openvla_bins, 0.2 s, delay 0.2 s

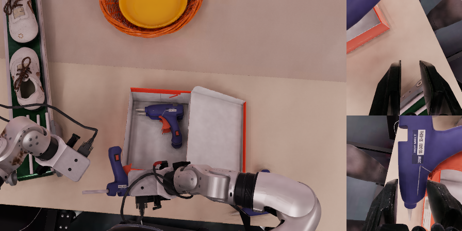R -76 160 861, -70 23 68, -7 -97 25, 30. L -207 108 841, 34 42 84, -53 82 -20, 18. Camera 1002, 0 -32 -95

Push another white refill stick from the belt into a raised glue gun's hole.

114 134 139 121 149 125 0 108 131 135 145 119 149 52
